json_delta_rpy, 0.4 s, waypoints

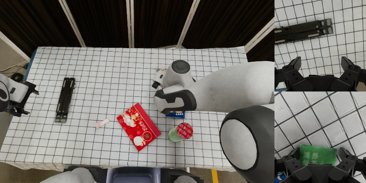R 468 -154 7, 0 1 -100, 88 -47 -1, 85. L 336 478 166, 0 0 -100, -99 16 0, 85. Camera 160 -14 838, 36 3 -93, 7 -100 0

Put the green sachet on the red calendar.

{"right": {"position": {"x": -1.4, "y": 0.1, "z": 4.9}, "rotation": {"roll": 0.0, "pitch": -0.1, "yaw": 0.0}, "grip": 0.66}, "left": {"position": {"x": 0.1, "y": 0.0, "z": 0.1}, "rotation": {"roll": 0.0, "pitch": 0.1, "yaw": -0.1}}}
